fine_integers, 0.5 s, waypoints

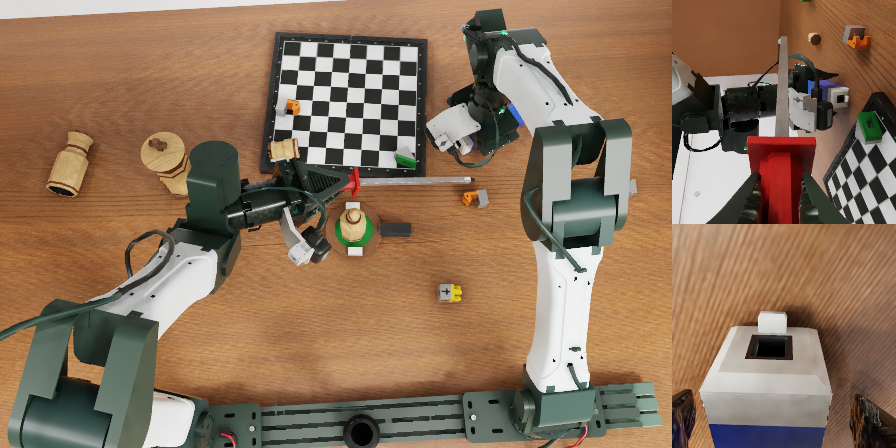R 465 -230 18, 3 -7 -100, 91 42 0, 73. L 318 16 175, 29 -93 -22, -5 22 -97, 20. Camera 8 26 895, 33 0 -94, -5 -100 -1
46455,-22986,1831,16586,25950,-680,7256,31785,1634,17481,-3336,22894,-18228,1982

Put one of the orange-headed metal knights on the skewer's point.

47683,-20008,8329,17492,25677,798,5590,31782,1634,17473,-3340,22898,-18227,0
